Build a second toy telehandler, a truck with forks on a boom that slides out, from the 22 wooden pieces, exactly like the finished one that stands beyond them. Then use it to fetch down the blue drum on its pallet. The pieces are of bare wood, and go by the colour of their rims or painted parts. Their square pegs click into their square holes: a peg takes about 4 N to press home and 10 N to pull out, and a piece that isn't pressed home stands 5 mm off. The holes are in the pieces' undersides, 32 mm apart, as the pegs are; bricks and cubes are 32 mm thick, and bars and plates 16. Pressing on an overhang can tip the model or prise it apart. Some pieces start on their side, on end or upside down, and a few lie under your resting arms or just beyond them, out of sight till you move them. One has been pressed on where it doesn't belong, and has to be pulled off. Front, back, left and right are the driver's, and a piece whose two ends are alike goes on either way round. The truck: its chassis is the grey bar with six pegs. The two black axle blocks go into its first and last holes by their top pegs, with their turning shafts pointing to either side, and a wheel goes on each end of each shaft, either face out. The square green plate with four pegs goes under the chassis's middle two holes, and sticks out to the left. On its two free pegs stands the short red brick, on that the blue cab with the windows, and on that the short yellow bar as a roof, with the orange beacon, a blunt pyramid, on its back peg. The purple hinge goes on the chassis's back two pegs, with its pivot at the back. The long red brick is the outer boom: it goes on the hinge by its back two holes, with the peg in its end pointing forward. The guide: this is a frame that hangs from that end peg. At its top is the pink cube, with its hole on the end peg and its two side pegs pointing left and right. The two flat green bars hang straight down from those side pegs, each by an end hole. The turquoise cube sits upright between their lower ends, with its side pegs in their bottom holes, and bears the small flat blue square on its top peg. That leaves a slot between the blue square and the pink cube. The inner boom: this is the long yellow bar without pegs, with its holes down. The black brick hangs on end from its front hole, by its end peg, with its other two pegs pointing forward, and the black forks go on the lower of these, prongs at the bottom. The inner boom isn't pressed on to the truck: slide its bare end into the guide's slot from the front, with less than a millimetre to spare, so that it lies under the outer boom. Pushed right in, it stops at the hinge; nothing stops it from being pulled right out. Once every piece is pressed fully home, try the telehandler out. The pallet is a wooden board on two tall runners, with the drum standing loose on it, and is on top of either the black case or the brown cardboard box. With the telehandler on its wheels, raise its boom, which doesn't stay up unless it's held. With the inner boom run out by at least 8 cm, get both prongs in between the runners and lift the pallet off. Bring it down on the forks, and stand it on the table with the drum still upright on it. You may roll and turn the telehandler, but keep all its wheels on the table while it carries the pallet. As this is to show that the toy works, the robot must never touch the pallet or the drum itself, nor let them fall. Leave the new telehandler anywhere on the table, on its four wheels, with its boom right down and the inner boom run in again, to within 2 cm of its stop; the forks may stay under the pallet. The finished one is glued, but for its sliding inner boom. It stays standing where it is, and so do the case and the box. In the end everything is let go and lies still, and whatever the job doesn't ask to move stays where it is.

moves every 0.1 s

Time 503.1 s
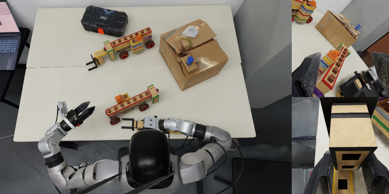C571 R484749300414551506505497600031e567711280 L438708315573501568550432447065e416713242

R499501496497500501490
R499500496
R499500496
R499500496
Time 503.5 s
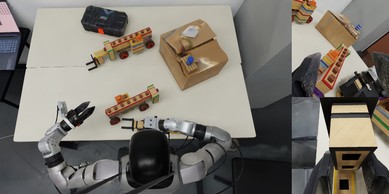C571 R484749300414551505505498600031e567711280 L438708315573501568550432447065e416713242

R499500497
R500500498
hold
hold
